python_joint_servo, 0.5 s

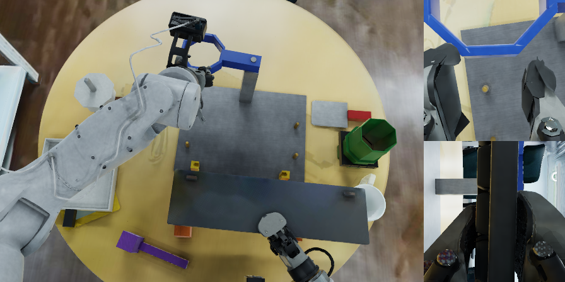R joints -102 -40 51 -111 -158 27 4, 310 -85 147, 72 70 0, 0 0 100, 22. L joints 28 -66 -35 -86 46 41 -64, 606 119 241, 69 -5 -73, -8 -100 -1, 36. Camera 221 22 918, 31 5 -95, 16 -99 0
right.servo_j([-1.782, -0.697, 0.892, -1.930, -2.755, 0.463, 0.067])
right.gripper.move(0.022)
left.servo_j([0.486, -1.159, -0.619, -1.510, 0.800, 0.718, -1.115])
left.gripper.move(0.036)

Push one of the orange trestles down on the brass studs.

right.servo_j([-1.853, -0.537, 0.981, -1.946, -2.632, 0.562, 0.071])
right.gripper.move(0.000)
left.servo_j([0.675, -1.088, -0.616, -1.798, 0.993, 0.890, -1.170])
left.gripper.move(0.060)
